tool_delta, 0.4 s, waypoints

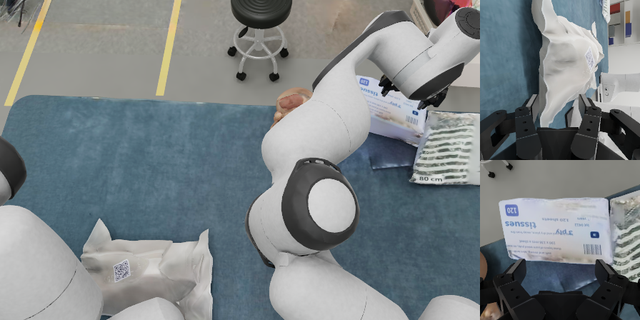R 409 837 585, 1 98 20, 92 7 -39, 85. L -398 954 140, 90 44 3, 44 -89 -11, 50. Camera 1009, 0 90 44, 100 0 0

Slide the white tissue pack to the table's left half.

R510506510492499499501 L502486478517498496511
